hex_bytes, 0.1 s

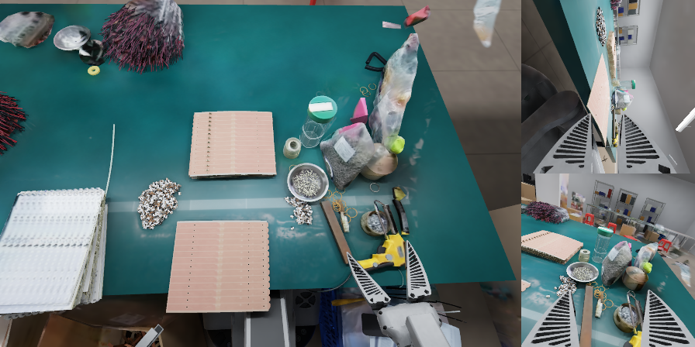R 283 551 29, -4 41 91, 95 -28 17, 119. L -249 680 -158, 60 13 79, 12 -99 8, 49. Camera 728, 2 93 37, 100 -2 0

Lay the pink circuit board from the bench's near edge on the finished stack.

8008008008008008000227EE7B380A7C082F7DE9EA
